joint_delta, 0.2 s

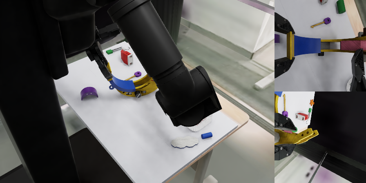R joints -14 -42 67 -74 -5 -41 -2, 346 -17 183, 46 88 -15, 85 -38 38, 34. L joints -64 43 -138 -135 90 -9 71, 157 89 145, 34 -15 -93, -41 -91 0, 61. Camera -320 -720 898, 45 58 -68, 79 -61 0

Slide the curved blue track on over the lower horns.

R500500500500500500500466 L517502491514459485498459
